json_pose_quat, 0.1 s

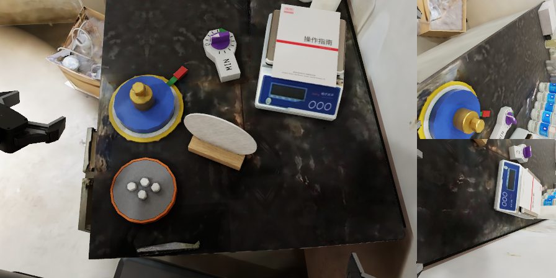R 251 -329 131, 78 20 -59, 25 -97 0, 107. L 361 331 127, 78 -21 -59, -25 -97 0, 107. Camera 155 -53 719, 35 9 -93, 25 -97 0
{"right": {"position": [0.251, -0.329, 0.131], "rotation": [0.056, -0.884, -0.115, -0.451], "gripper": 0.107}, "left": {"position": [0.361, 0.331, 0.127], "rotation": [0.059, 0.883, -0.113, 0.451], "gripper": 0.107}}

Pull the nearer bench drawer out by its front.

{"left": {"position": [0.353, 0.327, 0.118], "rotation": [0.065, 0.884, -0.142, 0.440], "gripper": 0.067}}
